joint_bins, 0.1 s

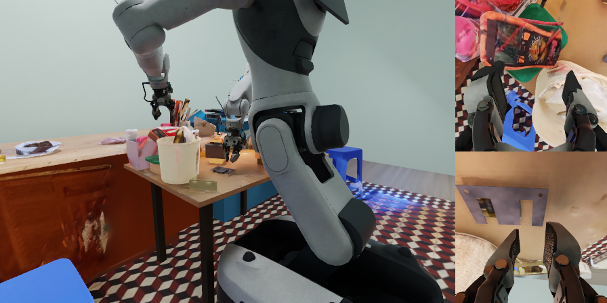R joints -21 -84 -41 -87 144 -3 -42, 188 32 62, -1 19 -98, -97 -24 -3, 26. L joints 44 -39 -33 -99 33 -10 -58, 436 199 256, 27 -30 -91, -76 -65 -1, 59. Camera -515 811 352, 66 -71 -23, -74 -68 0

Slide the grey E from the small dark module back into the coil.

126 128 128 129 127 125 128 58 128 128 128 128 128 128 128 126
